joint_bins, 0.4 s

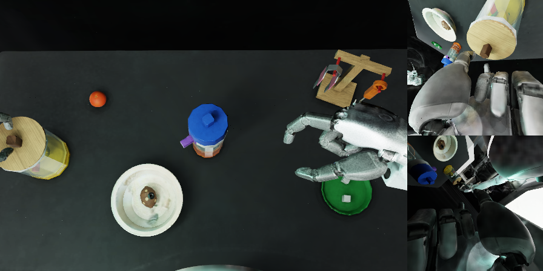R joints 81 -85 21 121 -55 21 10, 348 -133 384, -20 78 -60, -96 -27 -2, 41, tips -56 -66 200, -52 -116 200, -26 -72 102, -8 -80 92, 10 -87 83. L joints 86 -91 -4 90 -85 10 21, 433 419 207, 7 -42 -90, 99 11 3, 37, tips -47 74 194, -46 122 194, -23 77 100, -6 82 91, 13 89 80. Camera 243 18 951, 24 -1 -97, -3 -100 0

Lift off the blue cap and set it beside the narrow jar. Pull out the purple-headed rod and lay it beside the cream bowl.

128 128 128 128 128 128 128 118 128 128 128 128 128 128 128 128 128 128 128 128 128 128 128 129 127 129 129 128 131 128 93 128 128 128 128 128 128 128 128 128 128 128 128 128 128 128
